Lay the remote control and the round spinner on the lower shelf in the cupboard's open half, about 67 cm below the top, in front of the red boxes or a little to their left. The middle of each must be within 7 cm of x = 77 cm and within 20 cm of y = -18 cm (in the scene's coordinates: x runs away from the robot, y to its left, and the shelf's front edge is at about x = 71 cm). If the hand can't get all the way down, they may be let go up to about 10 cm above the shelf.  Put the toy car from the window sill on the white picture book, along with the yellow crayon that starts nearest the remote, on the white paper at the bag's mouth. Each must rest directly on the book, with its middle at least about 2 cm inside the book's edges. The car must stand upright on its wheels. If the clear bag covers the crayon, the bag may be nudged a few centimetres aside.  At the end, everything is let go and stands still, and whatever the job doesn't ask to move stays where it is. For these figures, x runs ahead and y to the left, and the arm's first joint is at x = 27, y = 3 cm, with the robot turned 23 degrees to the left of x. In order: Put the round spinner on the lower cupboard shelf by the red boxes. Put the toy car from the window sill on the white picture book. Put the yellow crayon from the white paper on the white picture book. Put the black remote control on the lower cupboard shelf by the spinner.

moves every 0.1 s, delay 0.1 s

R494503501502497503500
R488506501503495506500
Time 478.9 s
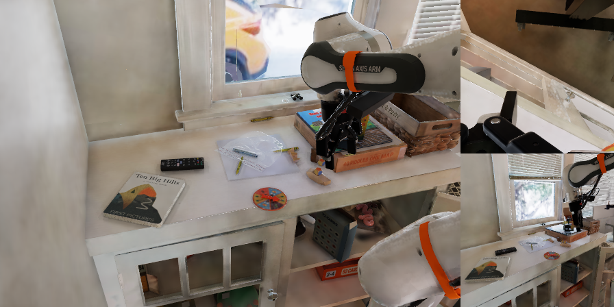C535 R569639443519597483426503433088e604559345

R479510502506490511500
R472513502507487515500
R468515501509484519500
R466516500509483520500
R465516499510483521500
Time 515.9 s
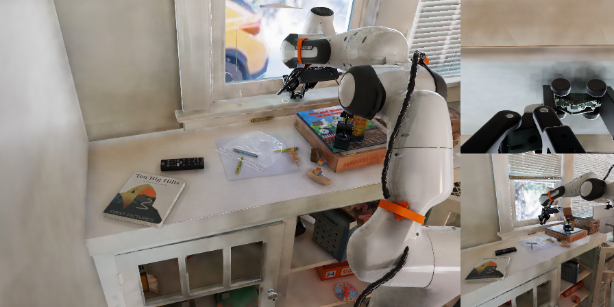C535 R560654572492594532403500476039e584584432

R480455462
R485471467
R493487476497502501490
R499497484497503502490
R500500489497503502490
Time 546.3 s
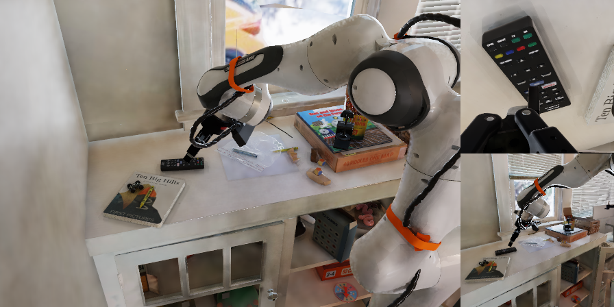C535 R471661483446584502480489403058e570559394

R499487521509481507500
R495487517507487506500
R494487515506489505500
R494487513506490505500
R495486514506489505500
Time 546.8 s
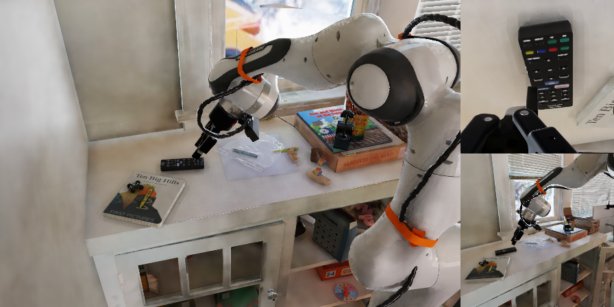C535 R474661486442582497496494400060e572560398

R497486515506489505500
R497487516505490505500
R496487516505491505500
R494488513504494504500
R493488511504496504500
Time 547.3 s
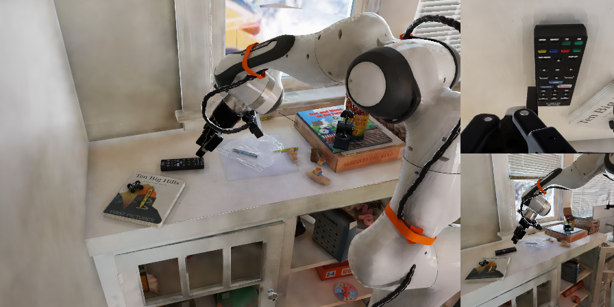C535 R475660489440580493508497400060e573561400

R492488508503498503500
R493487507503498503500
R493487507503499502500
R493487507503499502500
R494489506502499502500
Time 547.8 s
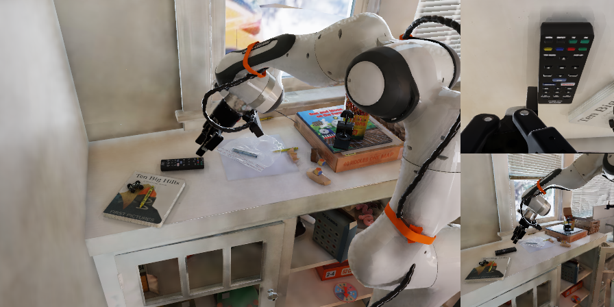C535 R474659490439579493510499400060e573562402

R497493504
R499497503
hold
hold
hold
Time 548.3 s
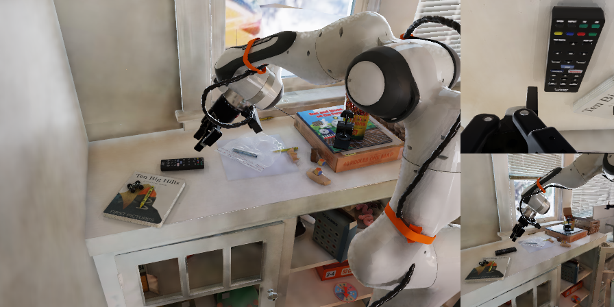C535 R473657492438578494510500401060e573562402

hold
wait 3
R494513498
R487527496
R485531496
R486541498
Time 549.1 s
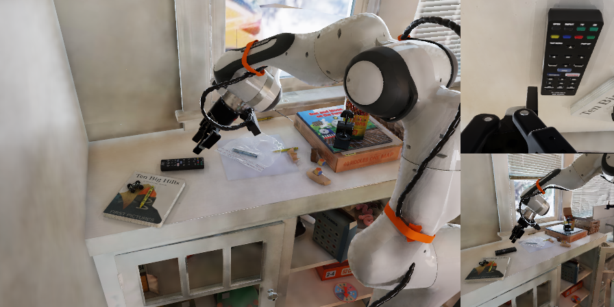C535 R472660490438578492511499401060e572563404

R488546499
R492539501502502499500
R496530501502502499500
R498517501503502499500
R499507501503502499500
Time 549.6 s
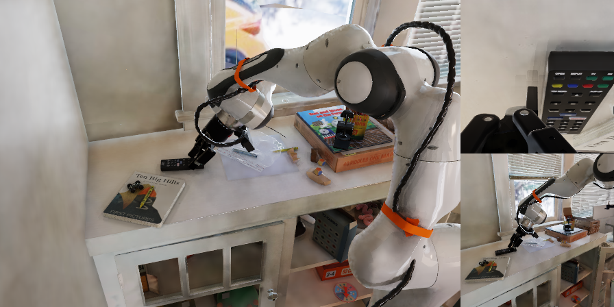C535 R468673490438578491511498401060e570567411

R500503501503501499500
R500502500503501499500
R500502500503501499500
R500502500503502499500
R501502499
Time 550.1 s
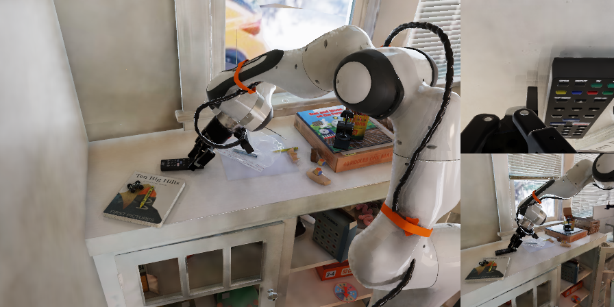C535 R468674490437578492511499401060e570568411

R502502498
R503501498501500499460
R504500499500500499460
R504498500500500499460
R503498500500500499460
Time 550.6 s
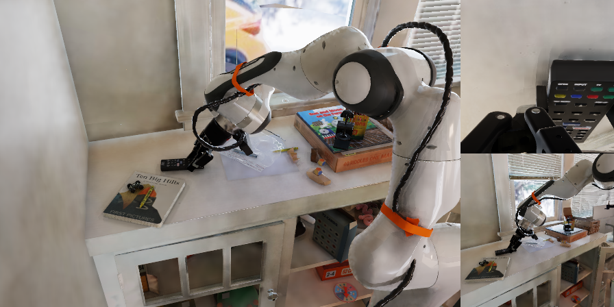C535 R468675490438578494510500401045e570568411

R503499500500500499460
R501499499500500500460
R500499499500500500460
hold
hold
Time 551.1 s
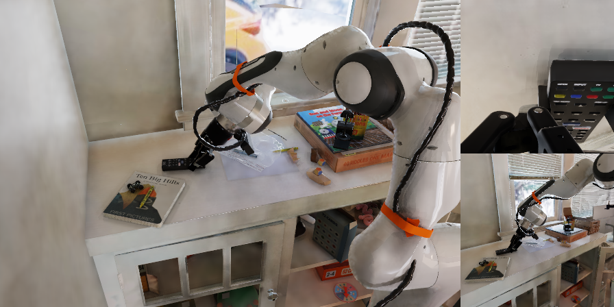C535 R468675490438578494510501400045e570567410

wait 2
R500482500
R500465500
R519452493
R538446485
R555446479
R566450473
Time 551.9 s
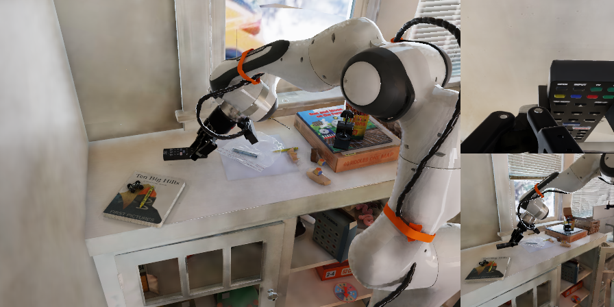C535 R472662489437578495510502401045e572563402

R551467477
R532482482
R514496488
R504503492
R501505496
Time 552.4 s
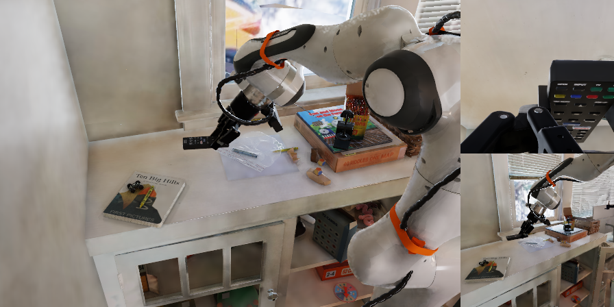C535 R487651484438579496509502400045e575556386

R500503498
hold
hold
R499500502
R498500502
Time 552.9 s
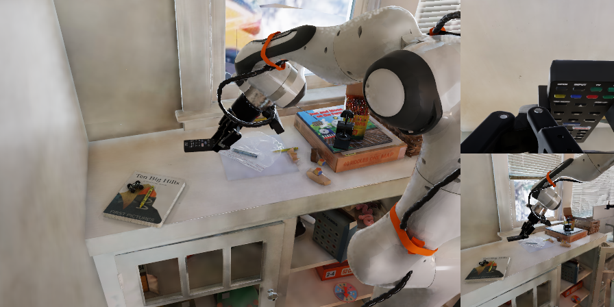C535 R488652482438579495510501400045e576556386

R498500502
R497500502
R498500502
R498499502
R499499502
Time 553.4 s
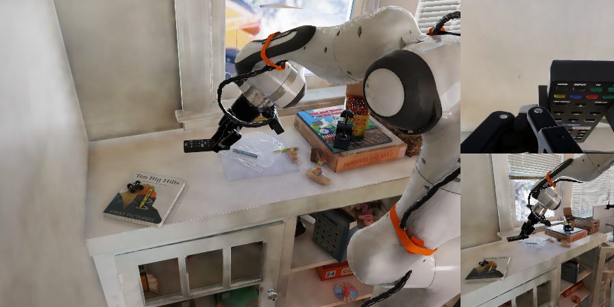C535 R487652482438578494510501400045e576556386

R499499502
hold
hold
hold
hold
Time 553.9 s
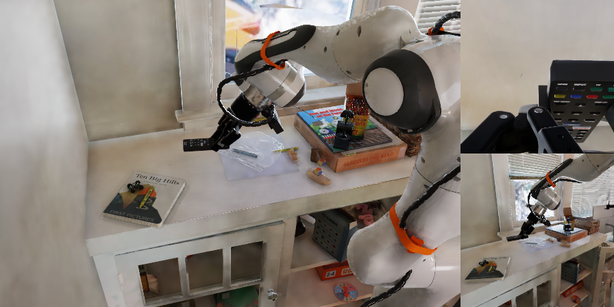C535 R487652483438578494510501400045e576556386

hold
R511501491498500499490
R522502482
R533503474497501499490
R542503467497501499490
R547502463497502498490
R538500469499502498490
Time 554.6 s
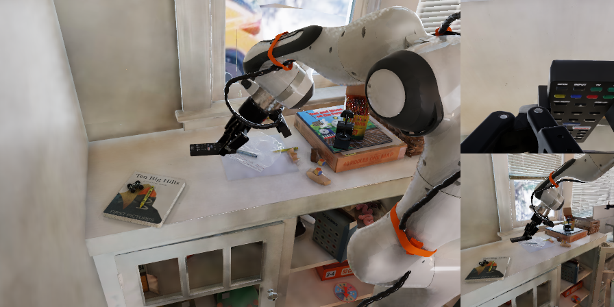C535 R494653478438577490511495401045e576556383

R538500468499502498490
R538500466499502498490
R543501463498502499490
R537501469
R539501469499503499490
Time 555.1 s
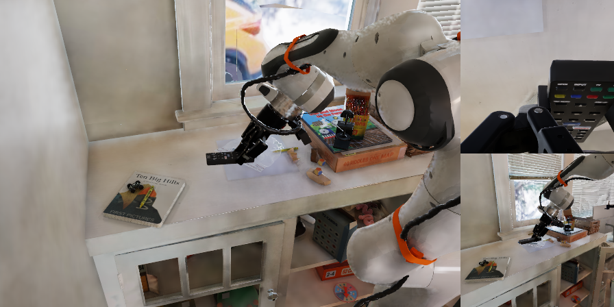C535 R506654468438578487510491401045e577554372

R540502468499503499490
R543503465498502500490
R537502470
R538504470499502500490
R540505470499502500490
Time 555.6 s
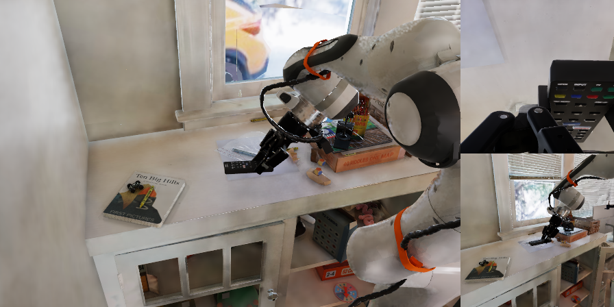C535 R519655459438577485509487401045e578554361

R544507467498503499490
R538506472
R541507472499502498490
R543509472499501498490
R548511471498501498490
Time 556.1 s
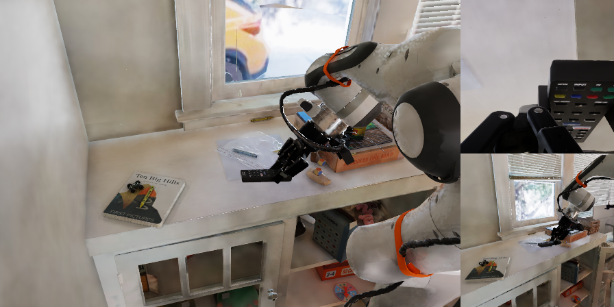C535 R531657451436575484507484401045e579555354

R541509475
R541511477498502499490
R543512477498502498490
R547514476498502498490
R539511479
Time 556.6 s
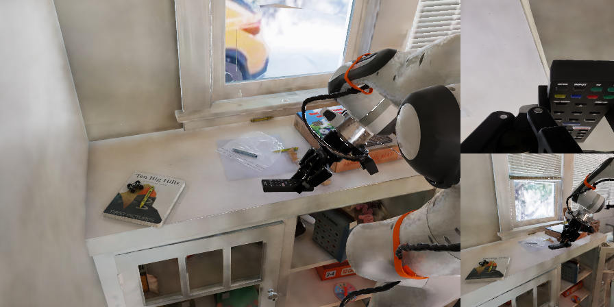C535 R546661445436575482505481402045e579556351

R540512480498502499490
R542513481498502498490
R547515480497502498490
R538513483498502499490
R538514484498502499490
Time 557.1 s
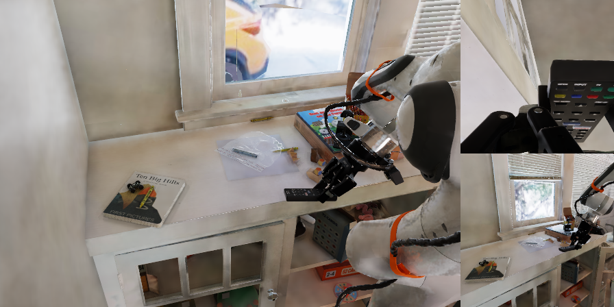C535 R560665441436575483501479402045e580556351

R540517486497502499490
R545519486496502499490
R537517488496501500490
R538518490496502500490
R540519492496502500490
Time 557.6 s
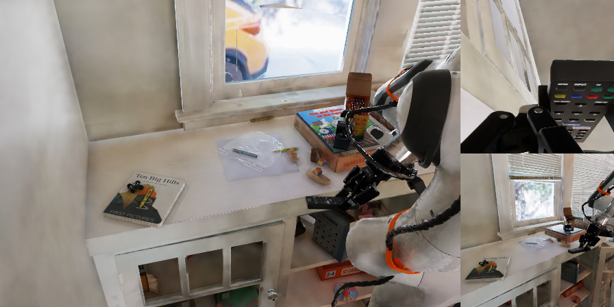C535 R572669438436575484498477403045e581555354

R546520495496502500490
R539517497497502500490
R540520500497502500490
R541523503497503499490
R545527505497503499490
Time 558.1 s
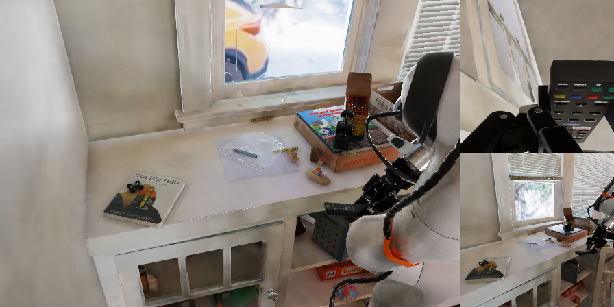C535 R585674437434574485494474404045e585554362

R538524504497502498490
R539527505497503498490
R540529506497503498490
R543532508498504498490
R537527505498503498490
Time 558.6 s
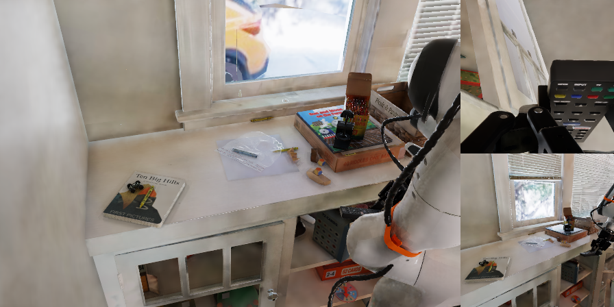C535 R598682440433573487488472405045e591554374

R537530506498503498490
R537533507498503498490
R539536509498504498490
R532531507498504498490
R531533508498505498490
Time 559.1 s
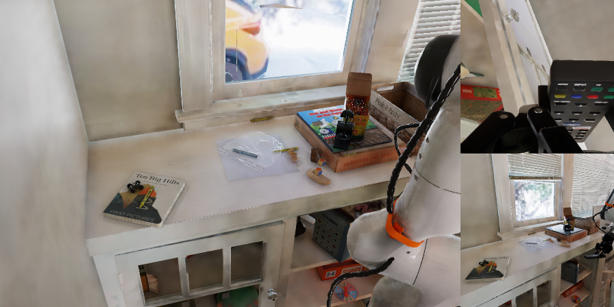C535 R611692443433574489482471406045e600557387

R531535510498506498490
R534538512499507498490
R528532510499505499490
R528535509499506499490
R529538509499507499490
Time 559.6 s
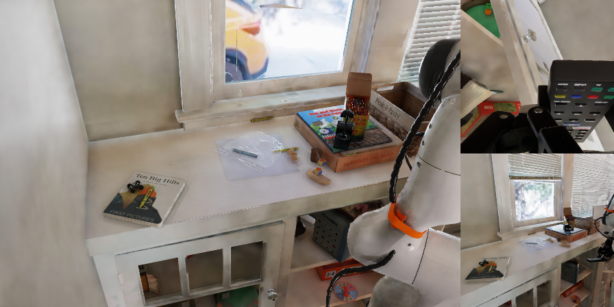C535 R620702446433574492476469408045e607562397

R531542510499508498490
R526535507499506498490
R525538507499506498490e517524531
R525541507499507498490e517526531
R526545508499508498490
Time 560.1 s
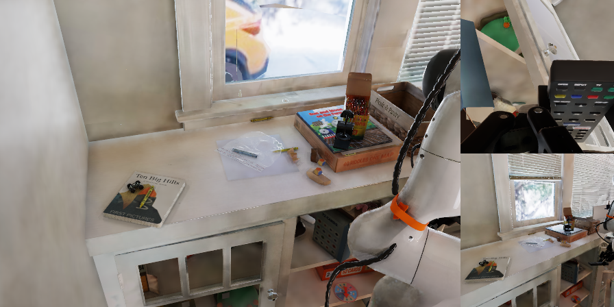C535 R628714449433574498469468410045e615569407

R522538506499506498490
R520541505499506498490
R520543506499507498490
R521547506499509498490
R518540504499507498490
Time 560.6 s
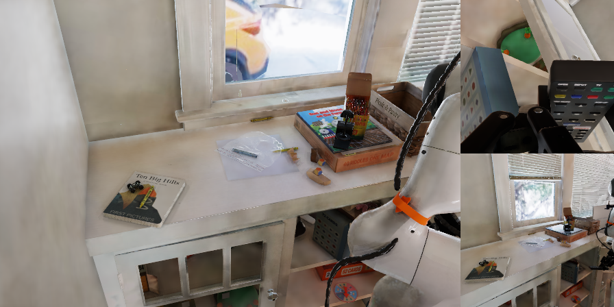C535 R634727452433574504460468414045e621579416

R515543503499507498490
R512545504499507499490
R511549505499508499490
R510541504499507499490
R508544502499507499490
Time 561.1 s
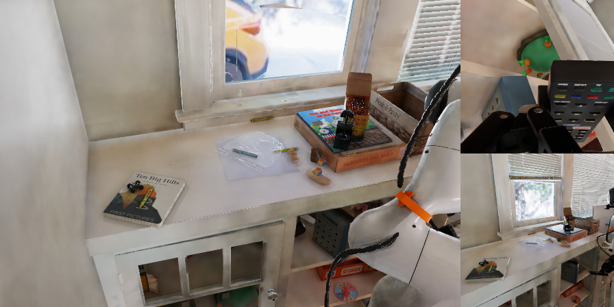C535 R638744454432573510452467419045e628591422

R506545502499507499490
R505549503499508499490
R504541501499506499490
R502543501498506499490
R500545502498507499490
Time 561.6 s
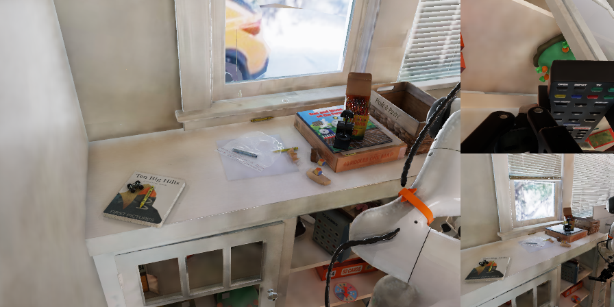C535 R638758455432572516446465424045e634603426

R498549503498508499490
R499541501499506499490
R496542501499506499490e514533500
R495544503499506499490
R493547505499507499490
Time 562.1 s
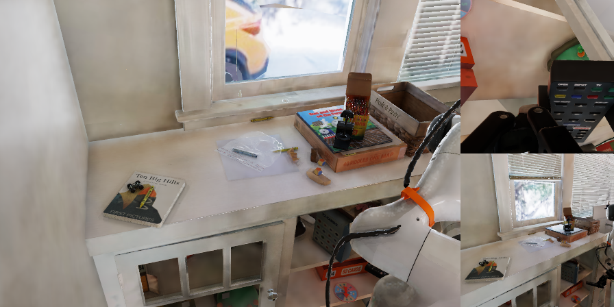C535 R635771456432570520441463429045e638614428

R495538503499506499490
R493540504498506498490
R491541506498506498490
R488544508498506498490
R485546510498506498490
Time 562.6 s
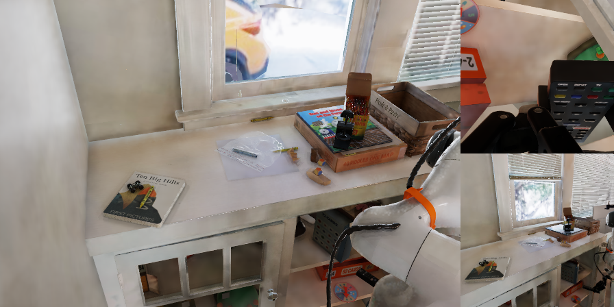C535 R630785459433569526435462434045e641626428

R484548511498507498490e503541499
R485545511499506498490e502539498
R485544513499507497490
R485544515499508497490
R487542513499507497490
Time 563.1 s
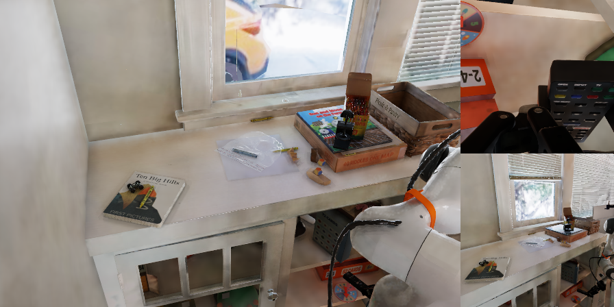C535 R620799467435569531430461440045e640640430

R485542514498507497490
R484543515498507497490
R486538513498506497490
R483539515498506496490
R482540517498506496490
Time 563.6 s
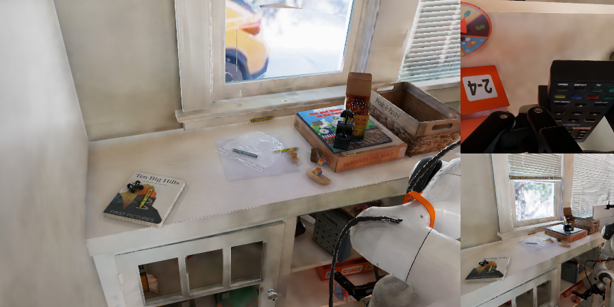C535 R613810474438569537425462446045e637651430

R485535513498505496490
R485534512497505496490
R486532510497505496490
R487529510497504495490
R490523506497502495490
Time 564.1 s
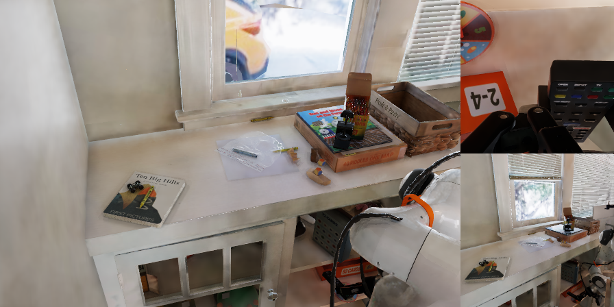C535 R606818481441569542421462452045e633660430

R491521503496501495490e479514509
R493518502496501495490e479511510
R493517500496501495490
R494516498496500495490
R496516495496499495490
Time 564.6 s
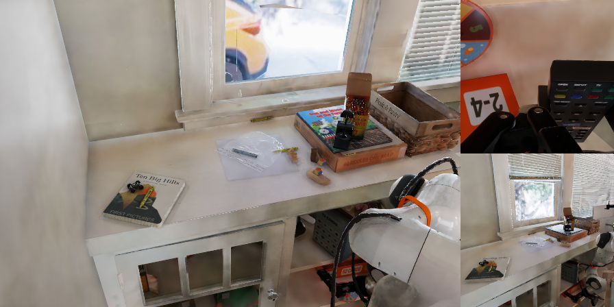C535 R601823487444570544418463456045e628665432

R497515495496499495490
R497514495496499496490
R495514496496500496490e481506508
R496512495496500496490e481504509
R497510493496499496490
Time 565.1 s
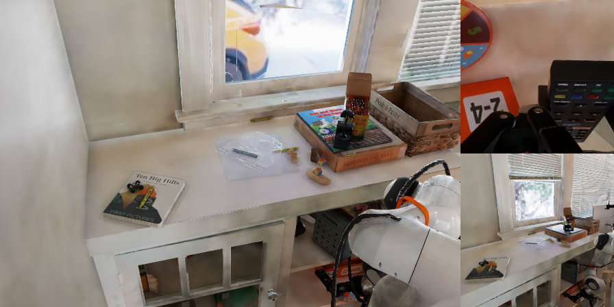C535 R600825489446571545417463458045e626667432

R498508491497497496490
R501507490497497497490
R503506489497497497490
R503506489497497497490
R501505491498498498490
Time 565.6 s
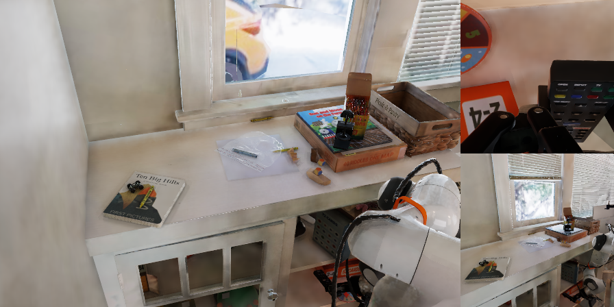C535 R600826488447572544417464458045e623667434

R499503494
R498502497
R499501498
hold
hold
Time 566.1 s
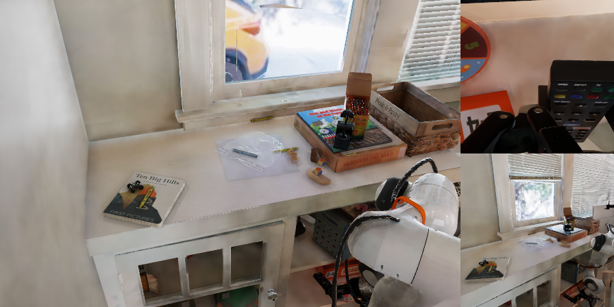C535 R599828486447573542417465457045e622668434

hold
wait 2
R501499500499500500519
R500499500499500500519
R500499500500500500519
R500499500500500500512
